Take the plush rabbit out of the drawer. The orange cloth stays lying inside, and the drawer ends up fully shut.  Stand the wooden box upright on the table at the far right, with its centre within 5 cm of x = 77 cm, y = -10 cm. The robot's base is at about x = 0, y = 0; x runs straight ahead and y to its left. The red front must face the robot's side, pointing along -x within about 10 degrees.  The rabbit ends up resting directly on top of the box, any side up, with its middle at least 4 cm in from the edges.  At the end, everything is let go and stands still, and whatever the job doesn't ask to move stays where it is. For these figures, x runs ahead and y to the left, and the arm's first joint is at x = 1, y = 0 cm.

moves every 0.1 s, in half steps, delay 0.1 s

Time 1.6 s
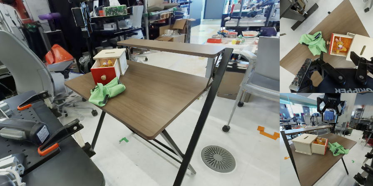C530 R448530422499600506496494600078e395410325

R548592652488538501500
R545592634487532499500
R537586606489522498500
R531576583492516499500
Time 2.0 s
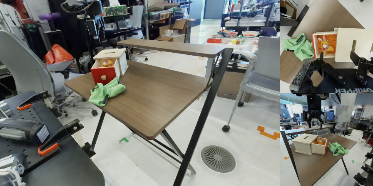C530 R453542443499600503512497599078e403427342

R525556556492510499500
R520538535493506497500
R514518517493504497500
R508506504493504497500
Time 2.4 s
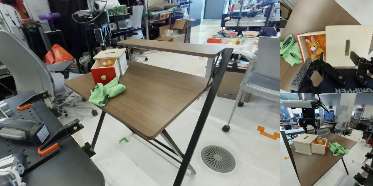C530 R456550451499600503515498599078e405438349

R504498495493504497500
R501498492493502497500
R499498488493502497500
R500502486492502499500
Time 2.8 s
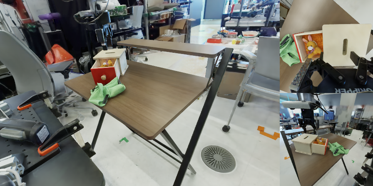C530 R456550451499600502515498599078e405440350

R499502488494502499500
R500502493
hold
hold
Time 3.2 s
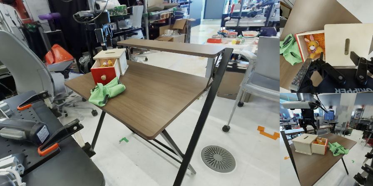C530 R456550450500600500516500599078e405440351

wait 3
R494514502
R488526504
R485538503
R486544505502498499500
R493536507
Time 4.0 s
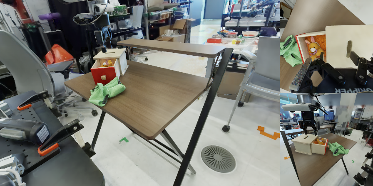C530 R454554450499600498516502599078e405441352

R499528508
R503516508
R506506508
R506502508
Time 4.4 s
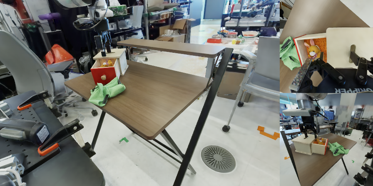C530 R453558449499600498515503599078e405443352

R506500508
R504500509
R504500509
R502500506
hold
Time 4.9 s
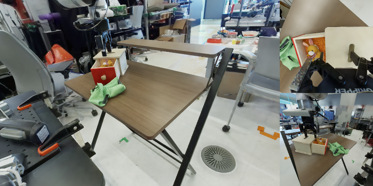C530 R454557451500600499515501599078e405443352

hold
R498502497
R498502497
R498500497
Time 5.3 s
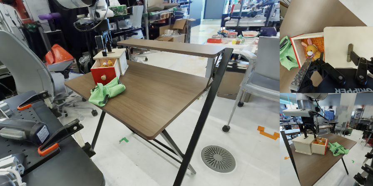C530 R454558451500600500515500599078e405443352

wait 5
R500502497
R500506497
R499510498
R500512500
R500514500
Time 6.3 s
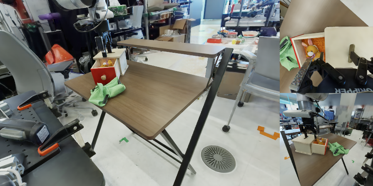C530 R454559450500600500515500599078e405443352

R501514502
R501512502
R501510504
R501508504
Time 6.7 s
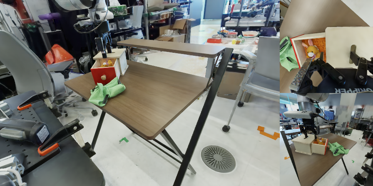C530 R454559450500600500515500599078e405443353

R501508504
R501508504
R502506503
R502504503
R503502505
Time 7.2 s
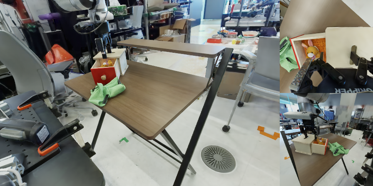C530 R454560450500600500515500599078e405444353

R502500506
R502500506
R502500506
R502500506
R501500504
hold
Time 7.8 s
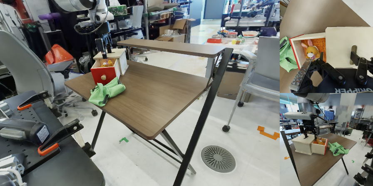C530 R454560450500600500515500599078e405444353

hold
hold
hold
hold
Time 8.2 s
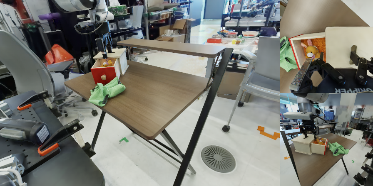C530 R454560451500600500515500599078e405444353

hold
R498500497498500501467
R498500497498500501467
R498500497498500501471
R499500496498500501478
